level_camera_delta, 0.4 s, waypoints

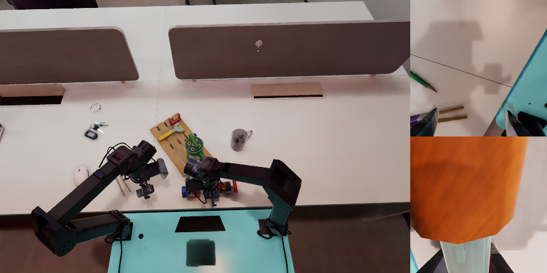R 22 942 263, 8 100 0, -11 1 99, 35. L -240 857 265, 0 100 0, 37 0 -93, 65. Camera 968, -1 88 48, 100 1 0

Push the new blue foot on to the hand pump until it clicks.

R499505501500500501531 L500500500500500500501
